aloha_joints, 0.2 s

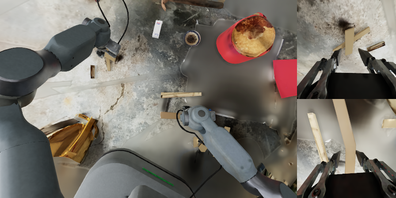R joints -23 73 -54 77 145 34 67, 352 -3 63, 0 0 -100, -87 -49 0, 49. L joints 0 -39 82 -50 -5 4 46, 455 538 88, 1 17 -98, -100 3 0, 52. Camera 295 184 1011, 5 2 -100, 47 -88 0
[0.001, -0.681, 1.423, -0.880, -0.092, 0.067, 0.798, 0.51, -0.406, 1.277, -0.936, 1.339, 2.525, 0.585, 1.176, 0.49]

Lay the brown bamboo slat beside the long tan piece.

[0.001, -0.681, 1.423, -0.879, -0.092, 0.067, 0.798, 0.51, -0.415, 1.290, -0.917, 1.314, 2.529, 0.580, 1.180, 0.07]
